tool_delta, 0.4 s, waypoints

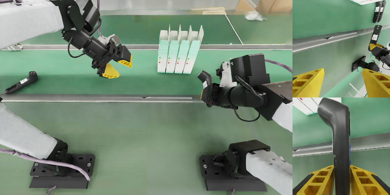R 227 447 301, -16 82 55, 96 25 -9, 22. L -86 366 362, 66 75 -2, 75 -66 0, 63. Camera 554, -1 83 55, 100 1 0

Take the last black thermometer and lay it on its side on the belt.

R564566553483496479478 L497499499499500500501
